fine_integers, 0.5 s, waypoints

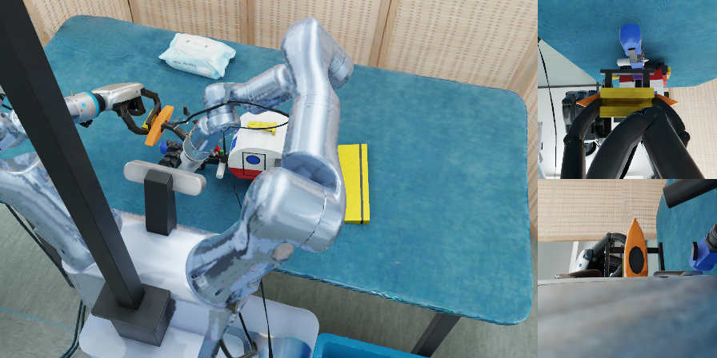R 339 137 165, 69 72 0, 2 -2 -100, 51, tips -11 91 123, -25 131 144, -25 80 84, -39 82 69, -57 80 62. L 370 191 161, -1 -84 -54, 100 -4 3, 54, tips 31 87 124, 57 130 143, 46 80 85, 53 84 62, 67 80 48. Camera -353 -277 1058, 57 15 -80, 27 -96 1
33902,13717,16525,-15001,5789,-6217,5149,-1052,9089,12313,-2525,13104,14374,-2465,8048,8364,-3916,8195,6908,-5668,8001,6161,37021,19072,16055,16532,15667,-8717,5395,3133,8683,12398,5658,12990,14340,4616,7988,8467,5307,8424,6185,6675,8022,4831

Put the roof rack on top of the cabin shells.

34043,14122,15895,-14807,6240,-6288,4851,-1067,9049,12358,-2525,13115,14375,-2465,8048,8364,-3916,8195,6908,-5667,8001,6161,37343,18814,16300,16164,15763,-8967,869,3135,8677,12404,5658,12975,14338,4616,7988,8467,5307,8425,6185,6675,8023,4831
